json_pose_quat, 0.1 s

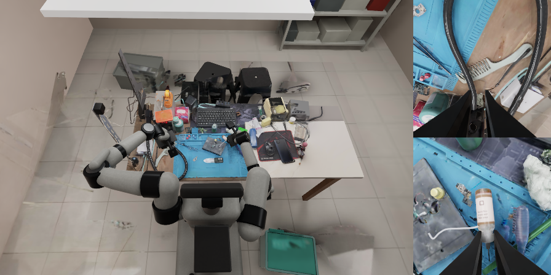R 495 -133 27, 32 40 -86, 54 -82 -18, 13. L 392 223 161, 8 4 -100, -47 88 0, 15. Camera -186 15 1228, 51 -1 -86, -1 -100 0
{"right": {"position": [0.495, -0.133, 0.027], "rotation": [0.154, -0.931, -0.253, -0.213], "gripper": 0.013}, "left": {"position": [0.392, 0.223, 0.161], "rotation": [0.042, -0.244, 0.969, 0.011], "gripper": 0.015}}

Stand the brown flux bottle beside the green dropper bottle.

{"right": {"position": [0.496, -0.132, 0.045], "rotation": [0.156, -0.928, -0.259, -0.219], "gripper": 0.004}, "left": {"rotation": [0.042, -0.244, 0.969, 0.010], "gripper": 0.017}}
